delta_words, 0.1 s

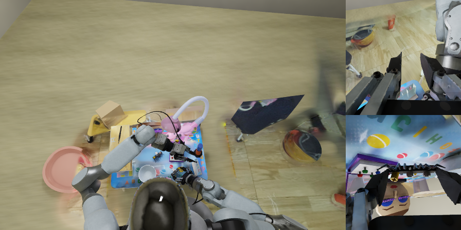R 2 1234 262, -59 65 48, -71 -14 -69, 69. L 107 1014 279, 87 40 -30, -36 9 -93, 27. Camera 1288, -1 88 47, 100 1 0

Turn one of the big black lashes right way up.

R left 4 down 8 tipaway 2 ccw 2 tipright 2 close 19 L right 0 open 1
